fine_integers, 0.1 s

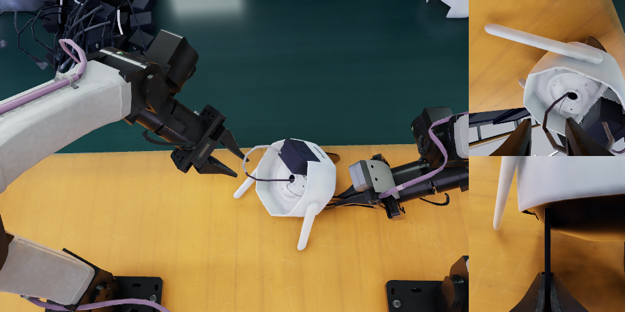R 163 -123 41, -15 88 -44, 98 18 1, 3. L 203 51 125, -27 -66 -70, 73 -61 30, 25. Camera -12 -15 690, 37 11 -92, 2 -99 -11
16318,-12346,4060,-13696,-16473,-8656,293,20326,5094,12476,22963,9140,-7225,2474

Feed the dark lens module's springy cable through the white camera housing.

16317,-12345,4061,-13692,-16476,-8659,0,20296,4984,12547,22916,9045,-7177,2526
